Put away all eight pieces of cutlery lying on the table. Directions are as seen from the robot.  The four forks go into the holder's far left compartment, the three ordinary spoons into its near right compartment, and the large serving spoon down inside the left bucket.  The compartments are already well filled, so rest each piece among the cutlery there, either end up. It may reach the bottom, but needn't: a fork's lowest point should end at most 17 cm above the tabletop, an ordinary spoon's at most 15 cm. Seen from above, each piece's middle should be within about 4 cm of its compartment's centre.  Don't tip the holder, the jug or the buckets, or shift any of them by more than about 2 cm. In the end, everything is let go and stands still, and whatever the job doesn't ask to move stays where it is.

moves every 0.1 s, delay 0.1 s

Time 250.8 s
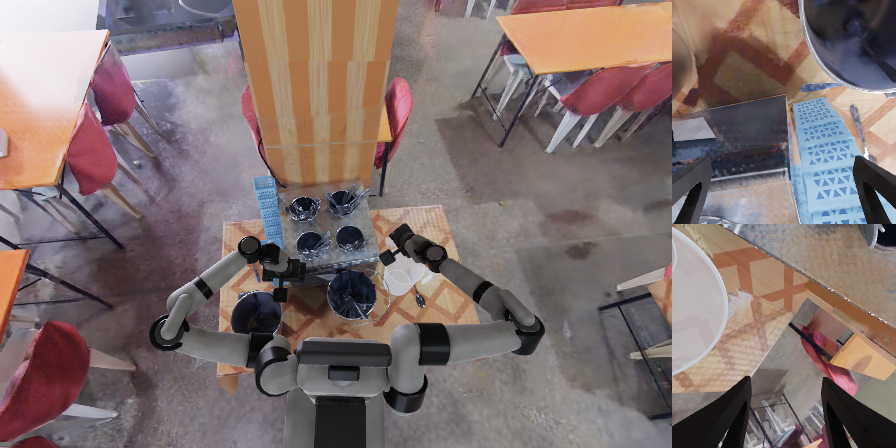C560 R560779399482581556438446558044e609703300 L464785361499600501400499501089e404724302

R512506491502497498500
R512506491502498497500
R507504493
R506504493501498499500
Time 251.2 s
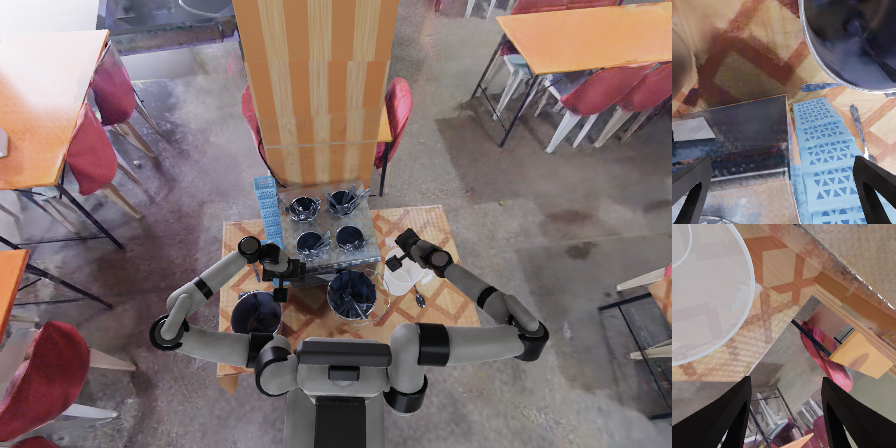C560 R565781396484580557435448555044e610702297 L464785361499600501400499501089e404724302

R508504492501497498500
R511506489501498497500
R511506490501498498500
R510505491501497498500
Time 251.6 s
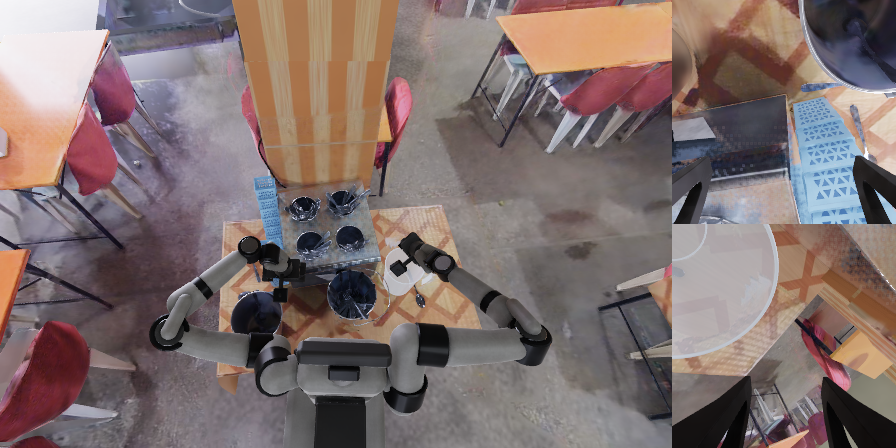C560 R569782393485580558431449552044e610701294 L464785361499600501400499501089e404724302

R512506491501497497500
R512506490502498497500
R512507490502498498500
R508504493
